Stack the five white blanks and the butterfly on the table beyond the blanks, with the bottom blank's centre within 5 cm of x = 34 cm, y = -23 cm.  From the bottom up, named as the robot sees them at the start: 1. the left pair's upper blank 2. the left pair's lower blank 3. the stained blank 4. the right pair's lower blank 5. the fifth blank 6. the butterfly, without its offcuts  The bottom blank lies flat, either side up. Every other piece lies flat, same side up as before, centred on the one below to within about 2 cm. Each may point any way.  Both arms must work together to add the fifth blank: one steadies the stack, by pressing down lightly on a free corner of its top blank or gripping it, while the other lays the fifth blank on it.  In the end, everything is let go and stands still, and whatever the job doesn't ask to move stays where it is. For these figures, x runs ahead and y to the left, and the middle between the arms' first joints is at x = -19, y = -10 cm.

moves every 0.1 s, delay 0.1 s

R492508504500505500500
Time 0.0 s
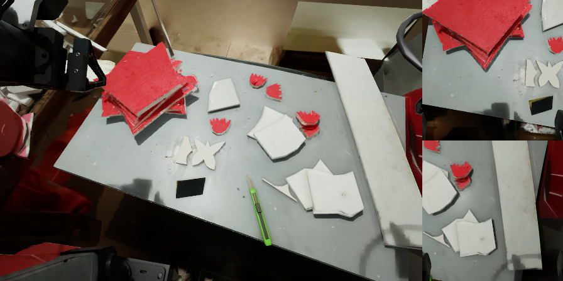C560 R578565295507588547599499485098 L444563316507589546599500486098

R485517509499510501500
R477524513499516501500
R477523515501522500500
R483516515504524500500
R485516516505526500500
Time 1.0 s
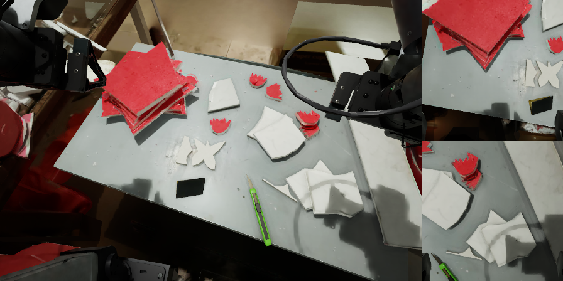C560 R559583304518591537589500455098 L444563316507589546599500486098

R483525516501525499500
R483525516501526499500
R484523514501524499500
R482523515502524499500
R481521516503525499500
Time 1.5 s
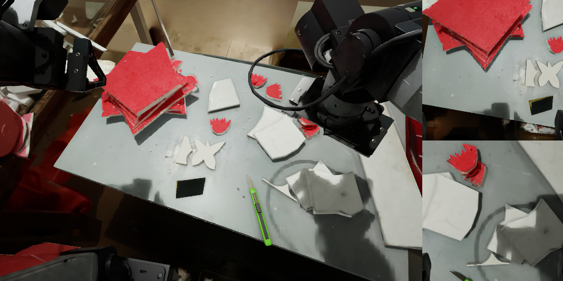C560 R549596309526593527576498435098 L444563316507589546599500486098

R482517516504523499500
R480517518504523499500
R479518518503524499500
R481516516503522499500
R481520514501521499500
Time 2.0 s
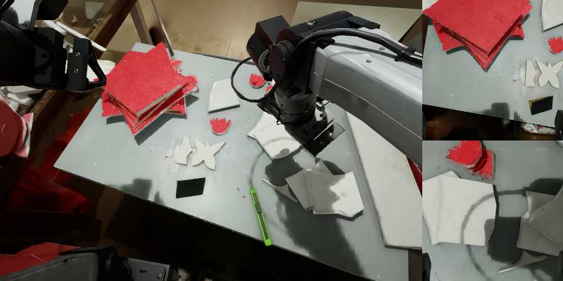C560 R540606316531593520557499418098 L444563316507589546599500486098

R484520511501520498500
R485519511500518498500
R490514506499514497500
R494512503499511497500
R497510501499508497500
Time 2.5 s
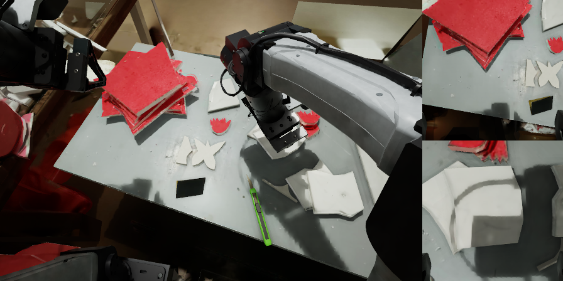C560 R532616322533593515540501408098 L444563316507589546599500486098

R498510501498506497500
R498510502498504497500
R497508503499503497500
R497506502499502497500
R497506502499502497500
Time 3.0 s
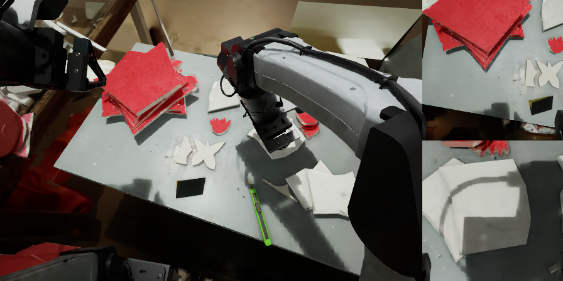C560 R531620323534593512534500406098 L444563316507589546599500486098

R498506502499501497500
R499507502499501497500
R500505501499501497500
R500503500499501497500
R501502499499501497500
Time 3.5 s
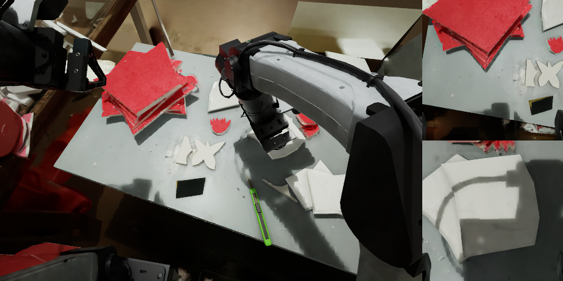C560 R530622324534593512534500406098 L444563316507589546599500486098

R501501498498501497500
R501501497498501497500
R501501497498501497500
R501501497498501497500
R501501497498500497500
R501501497498500497500
R501501497498500497500
R502501496498500497500
R502501496498500496500
R502501496498501496500
R503509496498501497500
R504515496498502497500
R504516496498502497500
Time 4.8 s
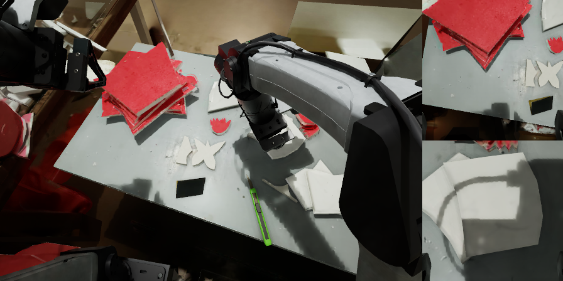C560 R530623325533593513533502406098 L444563316507589546599500486098

R505519494497502496500
R505519493497502496500
R506518493497502496500
R506517493497502496500
R506514494497501496500
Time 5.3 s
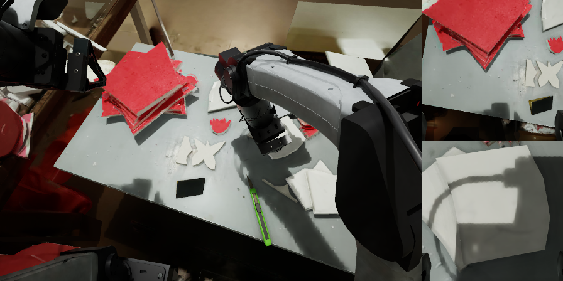C560 R530627325533593513532502405098 L444563316507589546599500486098

R506514494497501497500
R506515494497501496500
R506515493497501496500
R506513493497501496500
R506509493497501496500
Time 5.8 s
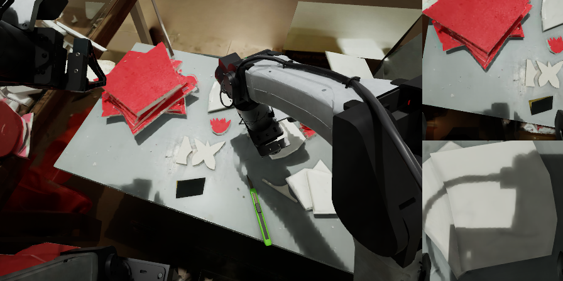C560 R530631325533593513532502405098 L444563316507589546599500486098

R506507494497501496500
R506507493497501496500
R506506493497501496500
R506506493497501496500
R506506493497501496500
R506506493497501496500
R506506493497501496500
R506506493497501496500
R505504494497500497500
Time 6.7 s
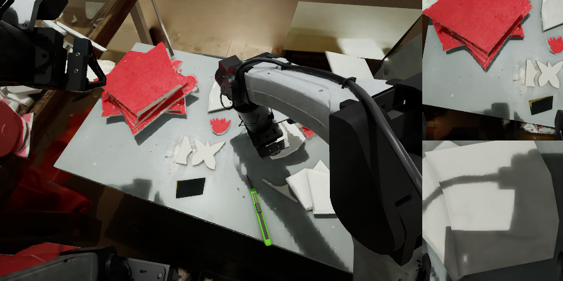C560 R530632325534593513531501405098 L444563316507589546599500486098

R504501495
R503500496
R503499496
R503499496
R503499496
R503499496
R503499496
R503499496
R502500496
R502500496
R502500496
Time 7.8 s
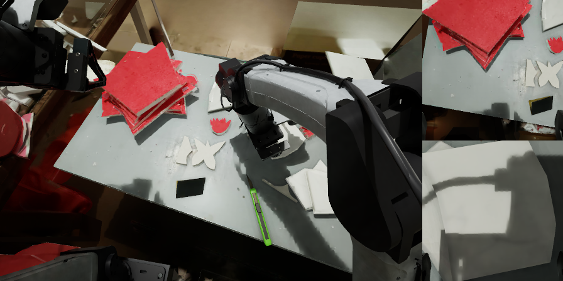C560 R531633324536593511531500405098 L444563316507589546599500486098

R501500497
R501500497
R501500497
R501500497
R501500497
R501500497
R501500498
R501499498
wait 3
R500503499
R500506499
R500509499
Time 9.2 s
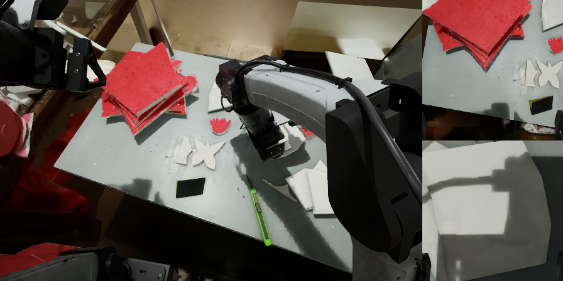C560 R531633323536593510531498405098 L444563316507589546599500486098

R499509501
R498510504
R497511506503500501500
R496510507504500502500
R496507508504500502500
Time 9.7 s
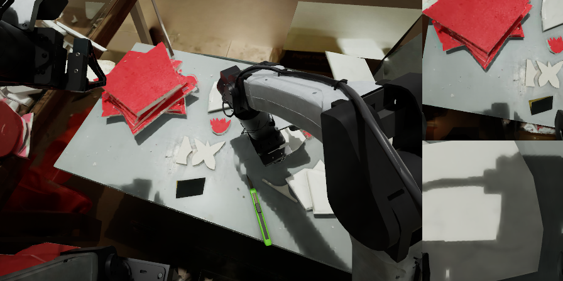C560 R533635321538592508531495405098 L444563316507589546599500486098

R496507508503500502500
R496507508503500503500
R496507508503500503500
R496507508503500503500
R496507508503501503500
R496507508503501503500
R496507507503501503500
R496507507503500503500
R496506507503500503500
R496507507503500503500
R496507507503501503500
R496506507503501503500
R495506507503501503500
R495506507503500503500
R496506507503500503500
R496506507503500503500
R496506507503501503500
R495506507503501503500
R496506507503501503500
R496506507503500503500
R496506507503500503500
R495506507503500503500
R496506507503501503500
R496506507503501503500
R495506507503501503500
R495506507503500503500
R496506507503500503500
R498503503501500501500
R500500500500500500500
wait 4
R500485500
R500470500
R499465501
R497461504502500502500
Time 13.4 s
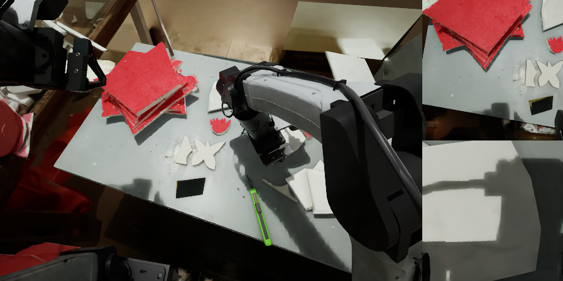C560 R533634321539592507531494405098 L444563316507589546599500486098

R497474505503500503500
R497485504503501503500
R497491504504501503500
R497493505504501503500
R496496505504501504500
R496497506504501504500
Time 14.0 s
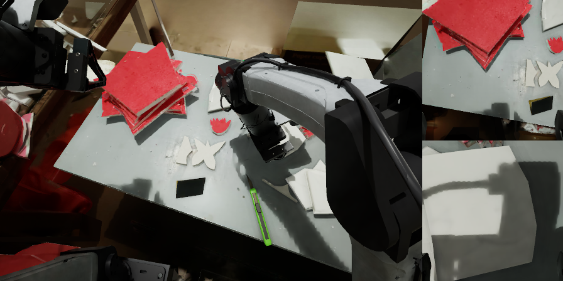C560 R532632321539592507531494405098 L444563316507589546599500486098

R496499507504501504500
R495501507504501504500
R495502506504500504500
R496501505504500503500
R496498506503501503500
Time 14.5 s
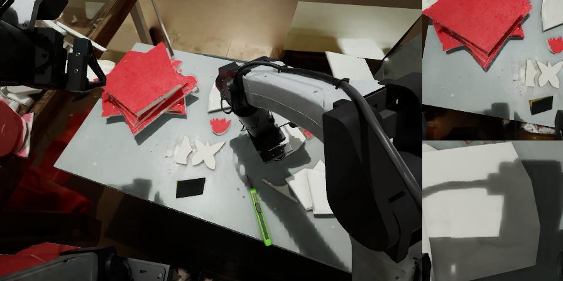C560 R532633321539592508531494405098 L444563316507589546599500486098

R495496507504501503500
R495495507504501503500
R495495507504501503500
R495495507503501503500
R495495507503501503500
R496495507504501503500
R495495507504500503500
R495495507503501503500
R496495507503501503500
R496495506503501503500
R496495506503501503500
R496495506503501503500
R496495506503501503500
R496495506503500503500
R496495506503500503500
R496495506503500503500
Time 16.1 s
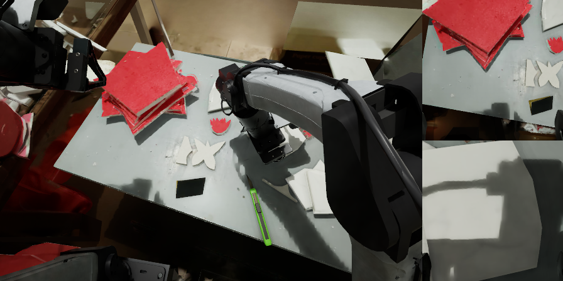C560 R532634322539592508531495405098 L444563316507589546599500486098

R496495505503500503500
R496495505502500503500
R496495504502500503500
R496495504502500503500
R496495504502500503500
R496495504502500503500
R496495504502500503500
R496495504502500502500
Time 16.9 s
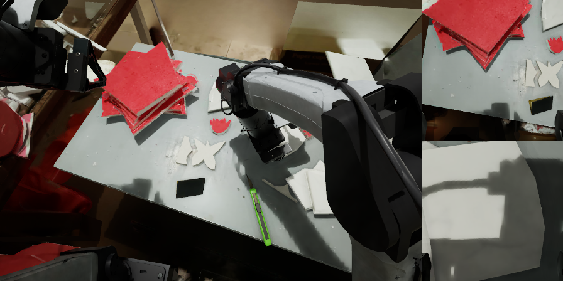C560 R532634322538592509531496405098 L444563316507589546599500486098

R497495504502500502500
R497495504
R498495504
R497494504
R498495504
R498494504
R498494504
R497494504
R497494504
R498494504
R498495504
R498495504
R497494504
R497494504
R498494504
R498494504
R498495504
R498494504
R498494504
R497494504
R497495504
R498495504
R498494504
R498494504
R498494504
R498494504
R497495504
R497494504
R498495504
R498495504
R498495503
R498495503
R498495503
R498495504
R498495504
R499495503
R499495503
R499496502
R499499503
R499502503
R499505503
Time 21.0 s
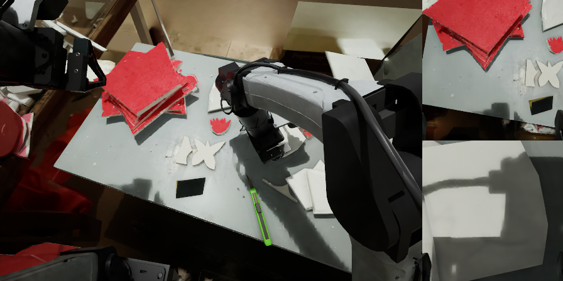C560 R531634322537592509531497405098 L444563316507589546599500486098

R499507502
R500510500
R501513498
R502514496
R503513495
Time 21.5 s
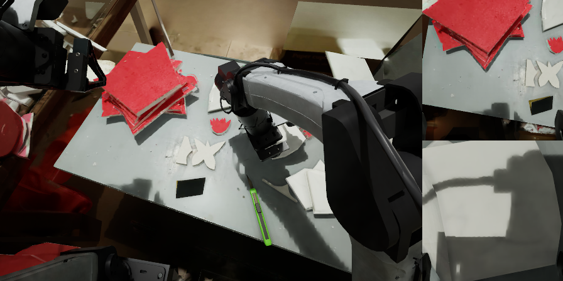C560 R530634324536593512531501405098 L444563316507589546599500486098

R503512494
R503511494
R503511494497500499500
R503511493497500499500
R503511493497500499500
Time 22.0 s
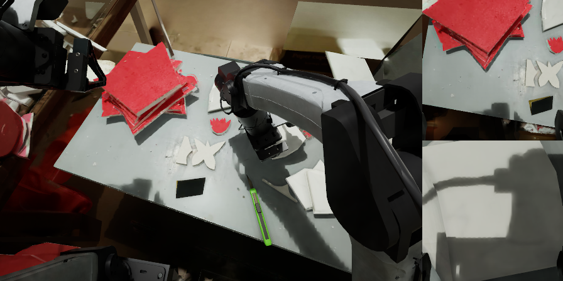C560 R530635325535593513531501405098 L444563316507589546599500486098

R503511493497500498500
R503510493497500498500
R503510494497500498500
R504510494497500498500
R504510494497500498500
R504510494497500498500
R504510494497500498500
R504510494497500498500
R503509494497500498500
R502507496
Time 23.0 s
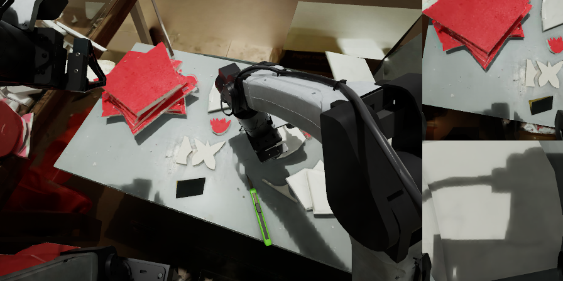C560 R531636324535593512531500405098 L444563316507589546599500486098

R502506497
R502506498
R502506498
R502506498
R502505498
R502505498
R502504498
R501503498
R501503498
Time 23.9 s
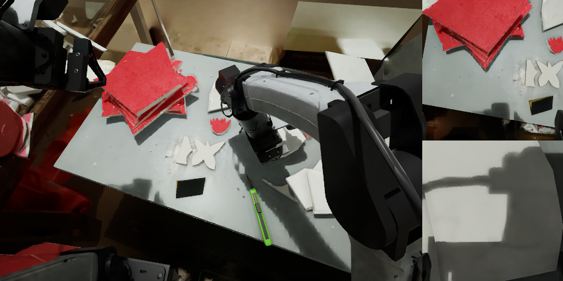C560 R531637323536593511531499405098 L444563316507589546599500486098

R502503498
R502503498
R502503498
R501503498
R502503499
R502503499
R502503499
R501503498
R501503498
R501503499
R501502499
R501501499500500500495
R500499500500500500495
R500499500500500500492
R499498501500500500492
R499498501500500500492
R499498501500500500492
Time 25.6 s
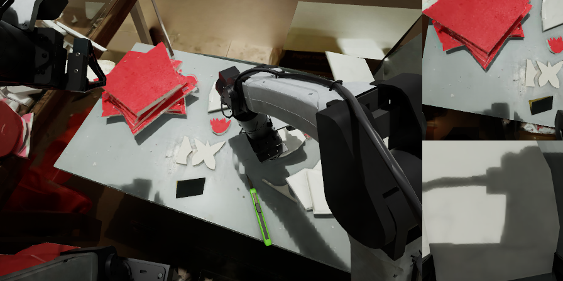C560 R531637323536593511531499405088 L444563316507589546599500486098

R500498501500500500492
R500498501500500500495
R500498501500500500495
R499498501500500500506
R499498501
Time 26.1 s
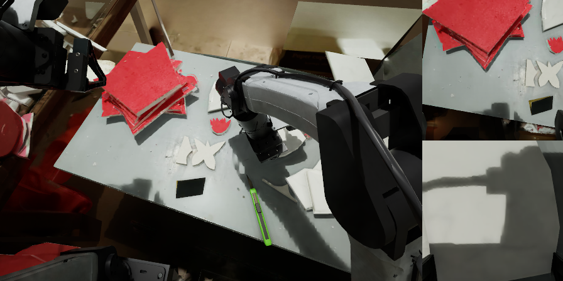C560 R531637323536593511531499405086 L444563316507589546599500486098

hold
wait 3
R500483501
R500467500
R504453503500496500500
R510444504499492500500
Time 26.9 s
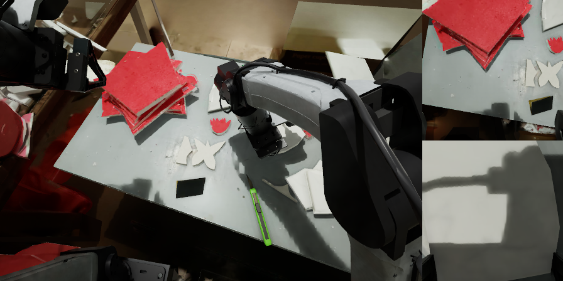C560 R530633325536593512532500405086 L444563316507589546599500486098

R518454508499484499500
R526464514500478499500
R529476518500474500500
R528485523501471500500
R524491526502469501500
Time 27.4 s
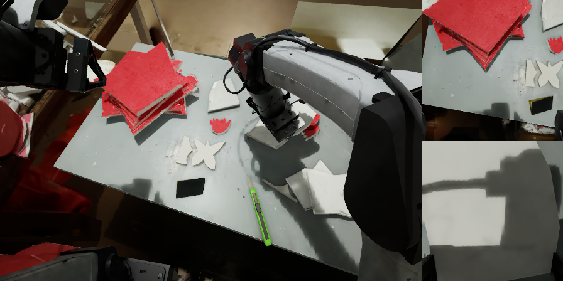C560 R537624330534593515548496413086 L444563316507589546599500486098

R520492529503467502500
R518489532505467503500
R518488534506467503500
R518488535506467503500
R518488535507466503500
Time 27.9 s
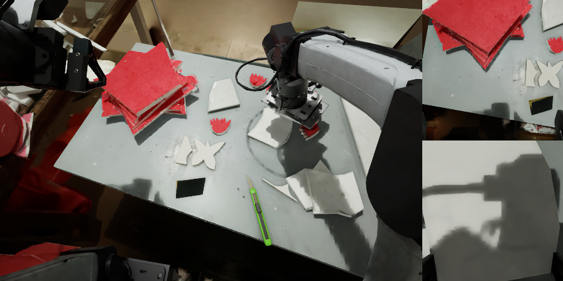C560 R547626338528594520572493431086 L444563316507589546599500486098

R517489536507466502500
R516490538507466502500
R515494539507467502500
R513499540507468503500
R508502533506474502500
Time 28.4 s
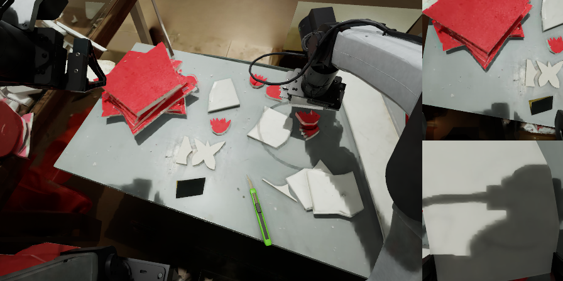C560 R558625347515595528593496464086 L444563316507589546599500486098

R503505526506480502500
R499505523507485502500
R498505522508488503500
R500505521508491502500
R501505519508493502500
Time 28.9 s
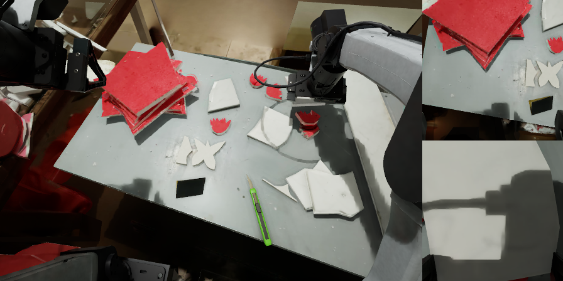C560 R560630352509595529598496482086 L444563316507589546599500486098

R501504517507494502500
R500505515507496502500
R500507512506497502500
R499509511505497502500
R499508509505498502500
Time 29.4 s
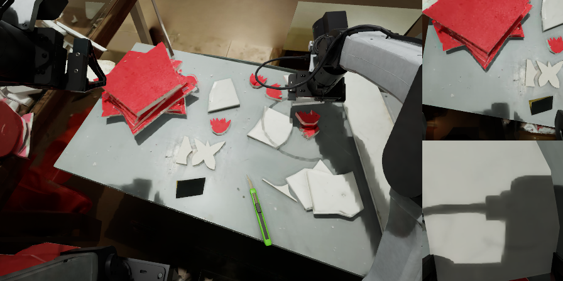C560 R561632354508594532599496486086 L444563316507589546599500486098

R499507508504498502500
R499504508504498502500
R499503508505498502500
R499502508505498502500
R499502508505498502500
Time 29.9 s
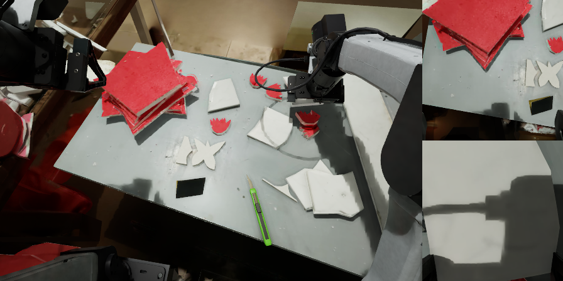C560 R561633354508595532599496486086 L444563316507589546599500486098

R499501508505498503500
R499501508505498503500
R499501508505498502500
R500501508504498502500
R499501508504498502500
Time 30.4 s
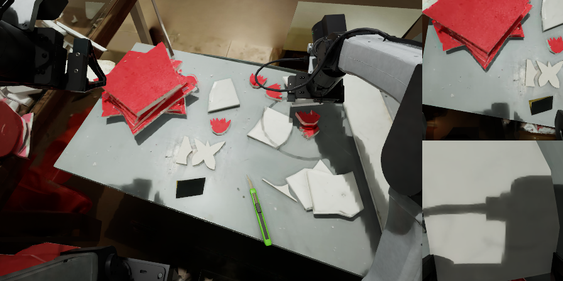C560 R561633354507594532599497487086 L444563316507589546599500486098

R499501507504499502500
R499501507504499502500
R500501507504499502500
R500501507504499502500
R499505509504497502500
R499509510504496502500
R500512510504496502500
R500512511505496502500
R500508511505496502500
R499508510505497502500
R499510509505497502500
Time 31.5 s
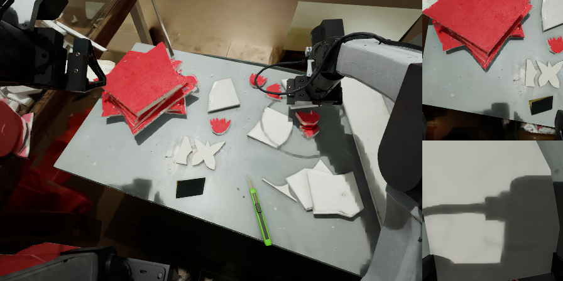C560 R561636355507595532599497489086 L444563316507589546599500486098

R499509509505498502500
R499508508505498503500
R499505508505498503500
R499504507504498502500
R499504507504498502500
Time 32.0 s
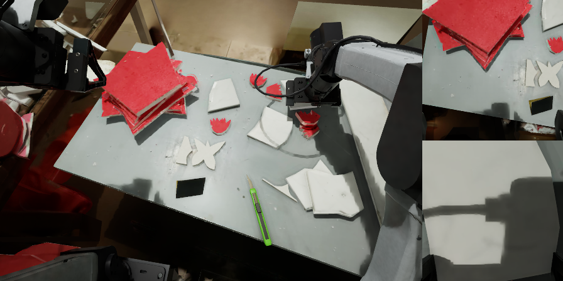C560 R561638356506594532599497490086 L444563316507589546599500486098

R499504507504498502500
R499504506504498502500
R499504506504498502500
R499503507504498502500
R499503506504498502500
R499503506504498502500
R499503506504498502500
R499503506504498502500
R499503506504498502500
R500503505503499502500
R500501504
R500501503
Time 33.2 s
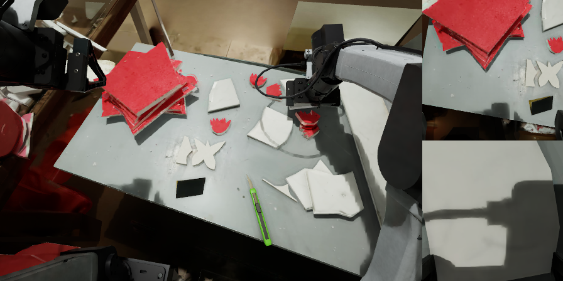C560 R561639357504594535600499491086 L444563316507589546599500486098

R499500502
R499500502
R500500502
R500500502
R500500502
R500500502
R500500502
R500500502
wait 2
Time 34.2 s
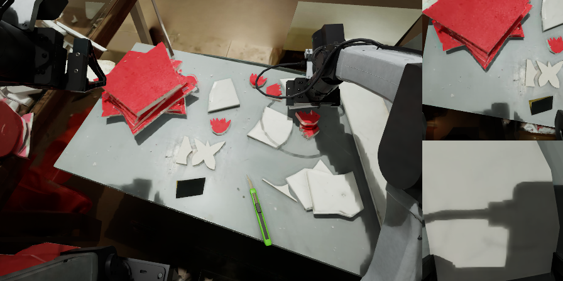C560 R561639357504593535600499491086 L444563316507589546599500486098

hold
hold
R500500500500500500514
R500499500500500500512
R500499500500500500508
hold
